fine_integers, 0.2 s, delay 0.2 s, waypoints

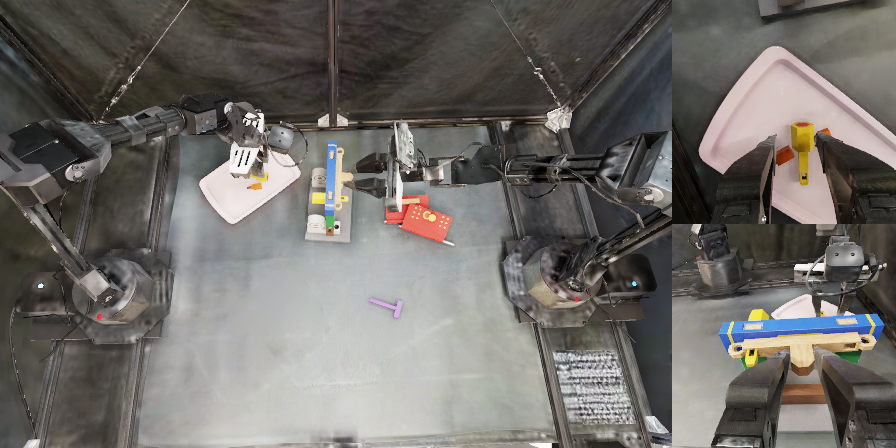R 196 -24 163, 11 96 -27, 99 -12 -2, 19. L 290 173 45, -7 -23 -97, -98 21 2, 33. Camera -171 24 869, 35 -2 -94, -4 -100 1
19632,-2420,16273,-15092,-13176,-11251,1861,28954,17294,4453,18512,-22796,2004,3337

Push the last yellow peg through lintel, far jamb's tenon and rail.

19595,-2431,16244,-14952,-13245,-11254,0,28300,17139,2506,18405,-22658,2076,3244
